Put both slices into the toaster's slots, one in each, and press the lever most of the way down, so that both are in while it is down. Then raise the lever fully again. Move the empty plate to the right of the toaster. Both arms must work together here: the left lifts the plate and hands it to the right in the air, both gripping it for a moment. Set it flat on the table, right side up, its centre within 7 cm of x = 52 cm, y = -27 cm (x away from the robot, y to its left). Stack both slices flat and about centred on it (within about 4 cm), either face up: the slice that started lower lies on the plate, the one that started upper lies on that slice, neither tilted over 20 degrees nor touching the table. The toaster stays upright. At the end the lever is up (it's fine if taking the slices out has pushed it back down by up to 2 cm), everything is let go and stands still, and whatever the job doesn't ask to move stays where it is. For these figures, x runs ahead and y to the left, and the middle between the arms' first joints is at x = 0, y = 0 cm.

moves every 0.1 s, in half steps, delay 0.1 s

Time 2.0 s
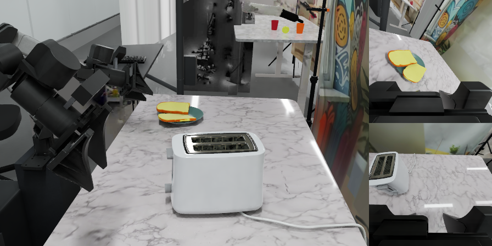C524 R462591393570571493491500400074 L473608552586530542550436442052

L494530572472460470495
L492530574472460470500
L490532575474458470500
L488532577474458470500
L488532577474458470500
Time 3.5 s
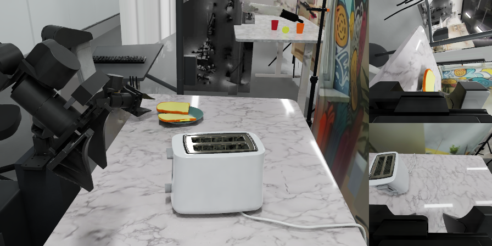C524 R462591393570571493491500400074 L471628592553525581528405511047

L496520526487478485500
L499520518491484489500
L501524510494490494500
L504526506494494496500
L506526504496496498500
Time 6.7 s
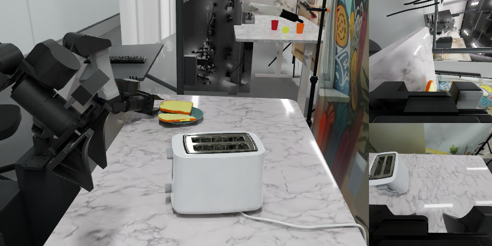C524 R462591393570571493491500400074 L480633607543524587515403519030

L498508498506502498500
L500494500512502495489
L500484500517502491500
L500480500519502491492
L500478498519502491500
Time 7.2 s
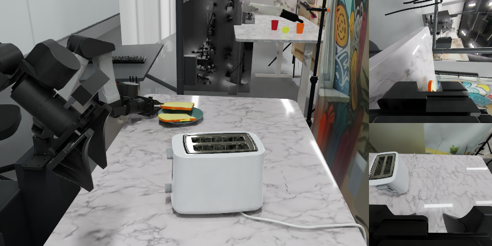C524 R462591393570571493491500400074 L480634607544519588512402516015

L498480498514502495492
L496480496510502497500
L496484496508502501495
L496488496
L496464496504502502492
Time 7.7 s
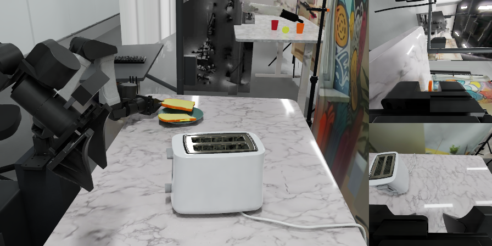C524 R462591393570571493491500400074 L480630607545512589508401509009

L496436494502502502492
L496418496502502502492
L498412496
L496448496
L496492494497502508492
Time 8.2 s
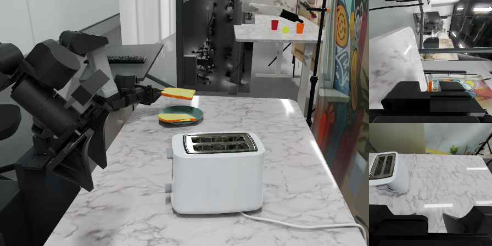C524 R462591393570571493491500400074 L480617607545508589505400506009

L496516496495502510492
L496514496495502510492
L496510496497502508492
L496508496497502508492
L496504496
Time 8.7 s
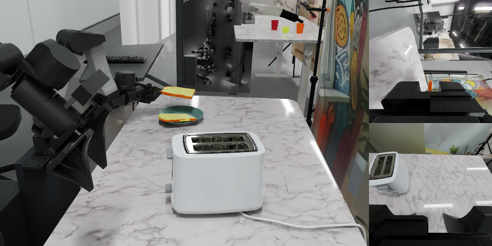C524 R462591393570571493491500400074 L480618607545510589507401507009

L496498496
L496492498
L498488500
L500490500
L500496500
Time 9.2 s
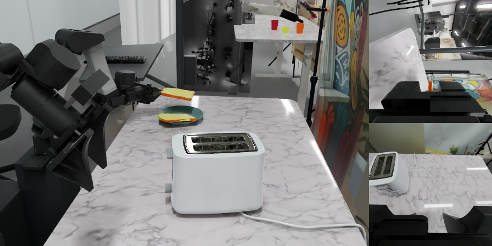C524 R462591393570571493491500400074 L480618607545512589510401508009

hold
hold
L510488475504504504492
L518478451509508511492
L526466430513510515492
L532460422517512517492
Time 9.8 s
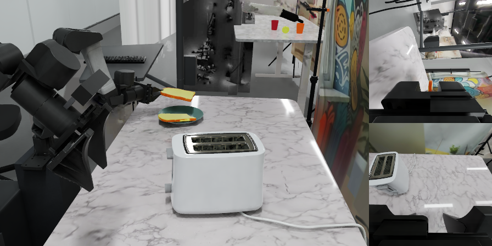C524 R462591393570571493491500400074 L481616602548511587513401506009

L528464424518510520492
L514484453513502519492
L512490455510502521492
L512488451512502523492
L517482435514506525492
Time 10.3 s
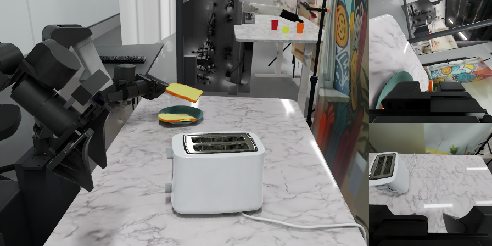C524 R462591393570571493491500400074 L488608587555506583521402493009

L512486449511504519492
L512486453511504519492
L510492451512502523492
L515488437514504525492
L512490447510504521492
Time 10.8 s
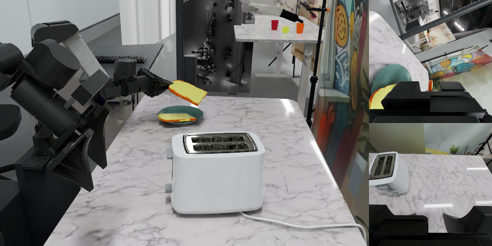C524 R462591393570571493491500400074 L492601574561504579529406482009

L512486451511504519492
L512486451512504521492
L517476441514506523492
L518476451513504517492
L520466455513504515492
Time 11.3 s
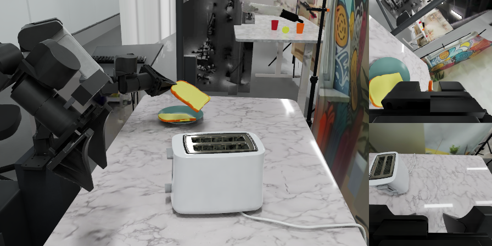C524 R462591393570571493491500400074 L496597559568505573537411472009

L520464455515504515492
L525460442517506519492
L520464455513504513492
L520462455513504513492
L516466453515504515492
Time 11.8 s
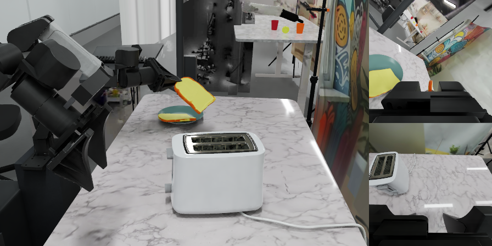C524 R462591393570571493491500400074 L500591547573504568540417461009

L521460441517506517492
L518462453513504513492
L518460455513504513492
L516462453515504515492
L519458437517506517492
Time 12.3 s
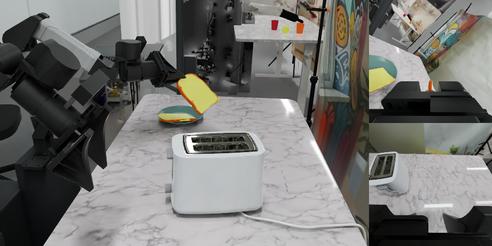C524 R462591393570571493491500400074 L504585536578505563544424451009

L516464449513506513492
L516464453513504511492
L514468451515504515492
L519462439519506518492
L518468447515506513492
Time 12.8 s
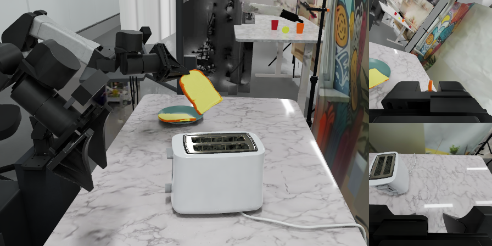C524 R462591393570571493491500400074 L507577522583505556544432442009

L520476447515506515492
L522492448518506520492
L527490434520508524492
L522494448517506519492
L520490447517506517492
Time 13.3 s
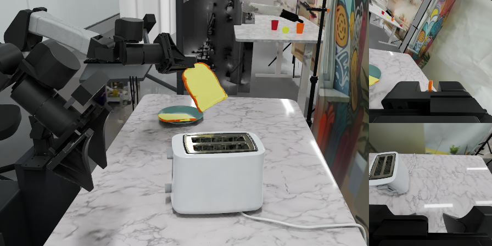C524 R462591393570571493491500400074 L510569508587505548541440432009

L520490447519506518492
L526486432520510520492
L523492444517508517492
L521494443517508517492
L521498441521508518492
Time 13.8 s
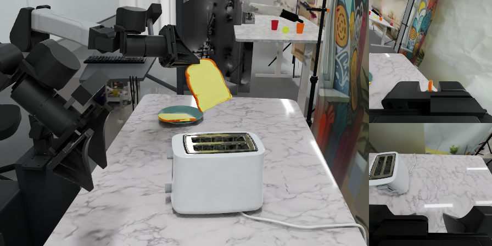C524 R462591393570571493491500400074 L513563496591507541538449423009

L526494426522510520492
L519500439519508518492
L519502441521508518492
L517506441523508518492
L524502426525512518492
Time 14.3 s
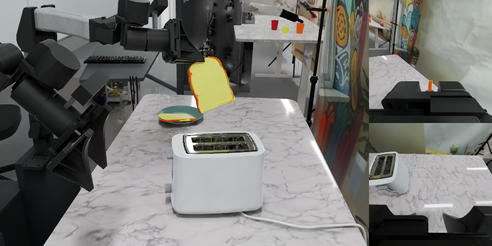C524 R462591393570571493491500400074 L516559483594510533534459415009

L519508435521510516492
L517514435523512516492
L517518433525512518492
L523516418527514518492
L518518431523512514492
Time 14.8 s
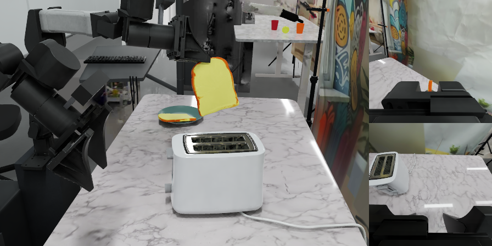C524 R462591393570571493491500400074 L519556469596512525528471408009

L514528431525512516492
L515534439525510516492
L519528435525512514492
L515532437523512512492
L510532453519508512492
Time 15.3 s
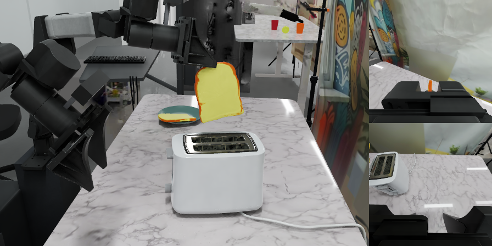C524 R462591393570571493491500400074 L521557455597515518520483403009

L511530461517506509492
L511528465513504507492
L511526467511504507492
L509528469511504507492
L510528471512504505492
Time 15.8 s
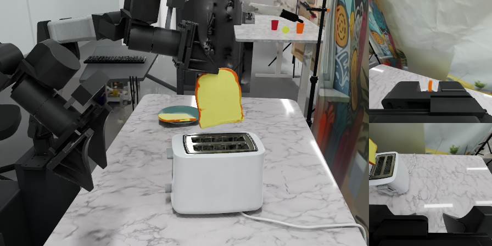C524 R462591393570571493491500400074 L522558449598517514516491402009

L510528473512504505492
L510528471510504505492
L510524471508504505492
L508524475508502505492
L508524481506502504492
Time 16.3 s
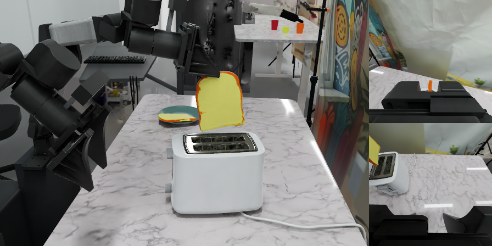C524 R462591393570571493491500400074 L522559446598517512514494401009

L507524485506500504492
L509524487
L509524487
L509524487
L505524490
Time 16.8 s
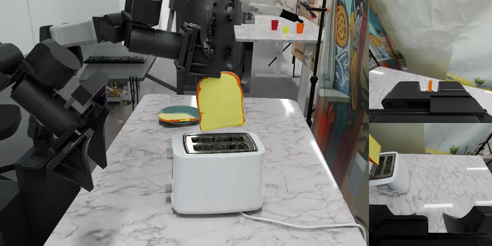C524 R462591393570571493491500400074 L523559444598518512513495401009

L502516494
hold
L500494504
L500490504
L502492504
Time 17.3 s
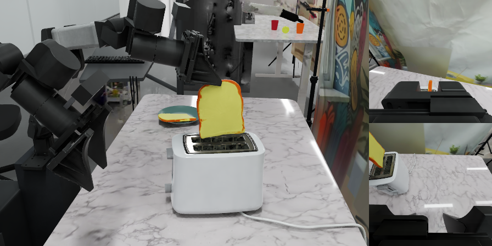C524 R462591393570571493491500400074 L523563443597519512513498401009

L502496502
hold
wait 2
L504518498498502504492
L508532499495504510492
L514558497495506516492
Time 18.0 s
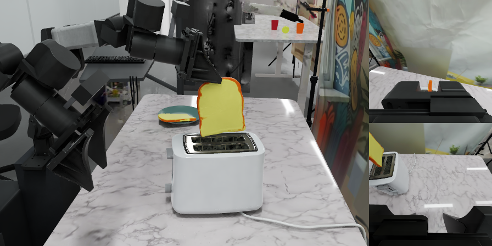C524 R462591393570571493491500400074 L523562443597519513513497401009

L519582493494508522492
L516572497494506520492
L514572497499504518492
L510564495501502514492
L509558491503502512492
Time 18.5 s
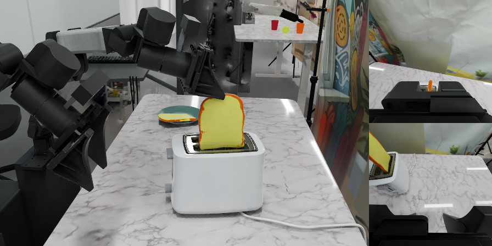C524 R462591393570571493491500400074 L525572442596527511512498401009

L507550493501502510492
L505546492505502508492
L503538490506502506492
L501536490507502507492
L503538490508502505492
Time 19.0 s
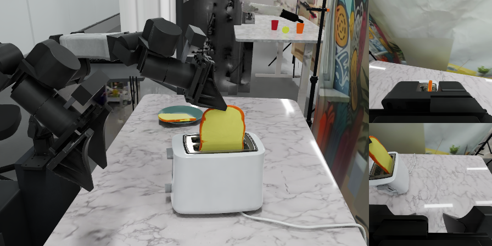C524 R462591393570571493491500400074 L526578442595530511512501401009

L503536490510500505492
L501530490510500503492
L501528490506500502514
L501522492
L500514496502500500517
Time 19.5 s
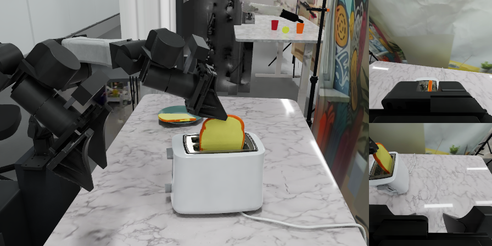C524 R462591393570571493491500400074 L526583440594532512511506401017

L500512498
L500514498
L500514496
L500514496
L500510496
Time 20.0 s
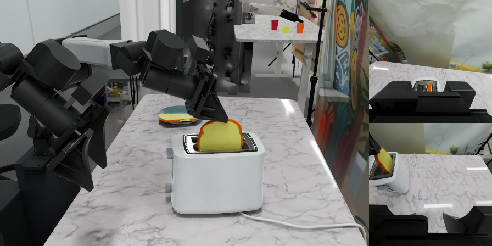C524 R462591393570571493491500400074 L527584440594532513512506401024

L500506498
hold
hold
hold
hold
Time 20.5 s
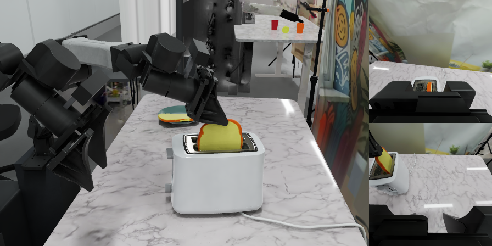C524 R462591393570571493491500400074 L527585440594532513511507401024

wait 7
L480492496
L462488495
L434478495496498498500
L416452493491496493500
L434432499487494487500
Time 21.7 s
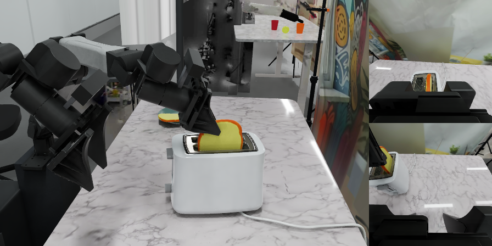C524 R462591393570571493491500400074 L520591439592536513509512401024

L439424515476480478500
L437438535468468473500
L451460536474472478500
L456472547470468476507
L457474555464464471507
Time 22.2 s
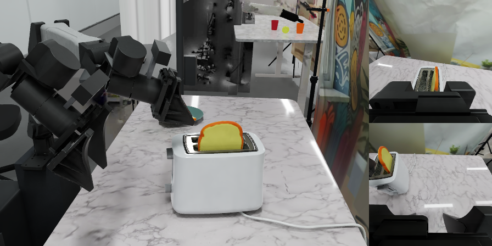C524 R462591393570571493491500400074 L507585441594530519519503402026

L468474550470470476500
L471472558468470473500
L475470562465468467500
L475478562470472472500
L478482568468468471504
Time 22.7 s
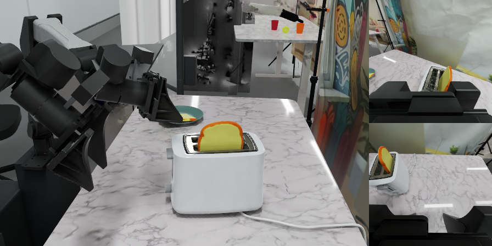C524 R462591393570571493491500400074 L500588452592523532535489407032

L484484573466468469500
L484486569470470472500
L488490579470468472500
L491492584466466469500
L490494579470470472500
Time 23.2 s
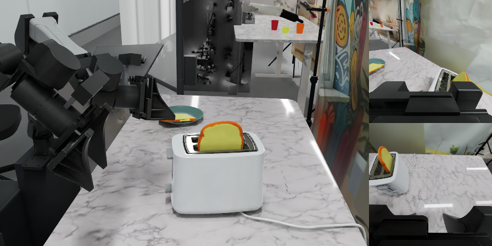C524 R462591393570571493491500400074 L495591464588517543546474415035

L489498581470468470505
L491498584469468467505
L492498578470470470500
L493500582470470470500
L493502584471470468500
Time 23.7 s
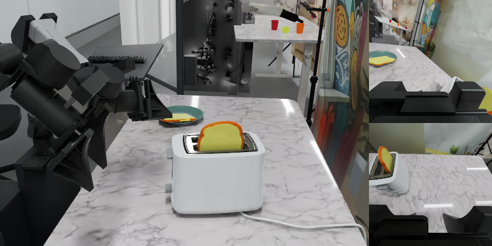C524 R462591393570571493491500400074 L492596479581513557556458428040

L492502578472472470500
L491506582472470470505
L494506580472470468505
L492508580472472468500
L491512584474470468500
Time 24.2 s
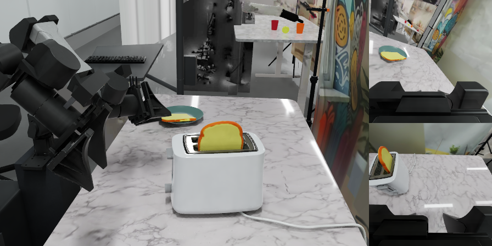C524 R462591393570571493491500400074 L490602494572511568561444444045

L491512584473472466500
L492508580475472466500
L491510582475472466500
L494510580475472466500
L494510578475474466500
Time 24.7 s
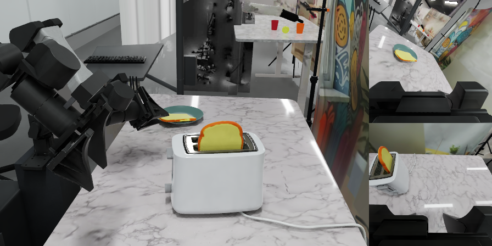C524 R462591393570571493491500400074 L487609510561511578561431462045

L492516580477474466500
L494522580476476468500
L496526576476476468500
L498532574476478470500
L496538572476480470500
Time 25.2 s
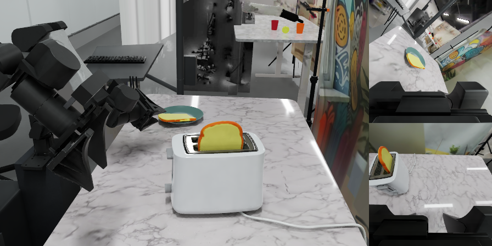C524 R462591393570571493491500400074 L484614527547511587555418481045

L496540576476480470500
L496540578476480470500
L500538576476482468500
L500536570476484468500
L504522544482490472500
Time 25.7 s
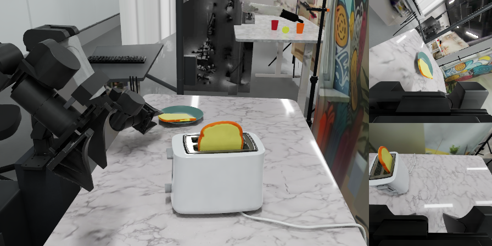C524 R462591393570571493491500400074 L480623544534516593546411499045

L507518537482492472500
L509518535482490472500
L507522541484488475500
L505524541486488479500
L508516531488492479500
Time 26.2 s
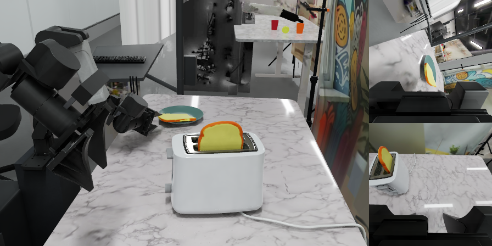C524 R462591393570571493491500400074 L479628553528520594535407510045

L513504519489496481500
L515504515491498485500
L517506513493500487500
L517512513495500490500
L517512515495500490500
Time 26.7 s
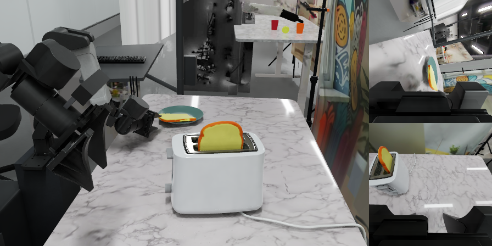C524 R462591393570571493491500400074 L479631556526522594530406514045

L519508514495500490500
L517504513497498492500
L517500511497500492500
L517496509497500492500
L515494509497500492500
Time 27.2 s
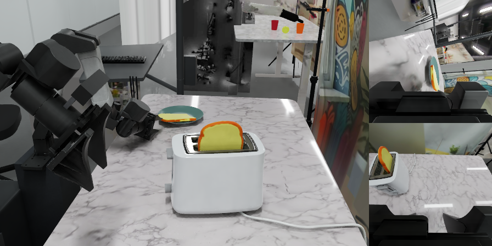C524 R462591393570571493491500400074 L480634557526523594528405515045

L513494507496500494500
L513494507496500494500
L513496507496500494500
L512496505
L506500502
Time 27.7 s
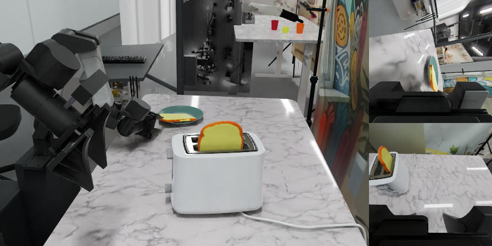C524 R462591393570571493491500400074 L481633558526523594526405516045

hold
hold
hold
hold
hold
